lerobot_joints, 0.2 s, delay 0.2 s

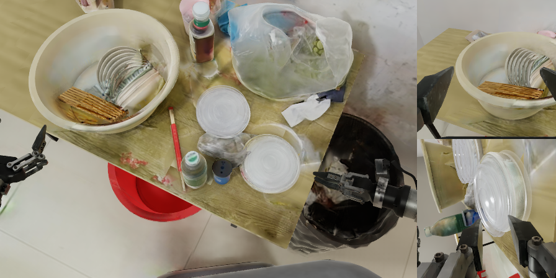R joints -17 -4 -74 103 127 -18 -45, 302 -258 76, 46 81 -36, -17 -32 -93, 30. L joints 97 -60 -72 -134 -39 33 23, 421 349 276, 93 -22 -28, -23 -97 -2, 88. Camera 108 23 962, 34 -4 -94, -11 -99 0
{"right_j1.pos": -17.0, "right_j2.pos": -3.6, "right_j3.pos": -74.5, "right_j4.pos": 103.2, "right_j5.pos": 127.0, "right_j6.pos": -17.7, "right_j7.pos": -44.6, "right_grip.pos": 34, "left_j1.pos": 96.8, "left_j2.pos": -60.5, "left_j3.pos": -71.7, "left_j4.pos": -134.1, "left_j5.pos": -39.3, "left_j6.pos": 33.2, "left_j7.pos": 22.8, "left_grip.pos": 100}

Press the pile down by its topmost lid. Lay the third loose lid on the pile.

{"right_j1.pos": -14.5, "right_j2.pos": -3.1, "right_j3.pos": -71.6, "right_j4.pos": 109.0, "right_j5.pos": 131.4, "right_j6.pos": -16.6, "right_j7.pos": -32.0, "right_grip.pos": 5, "left_j1.pos": 98.4, "left_j2.pos": -58.9, "left_j3.pos": -71.7, "left_j4.pos": -134.1, "left_j5.pos": -41.4, "left_j6.pos": 31.8, "left_j7.pos": 20.9, "left_grip.pos": 100}
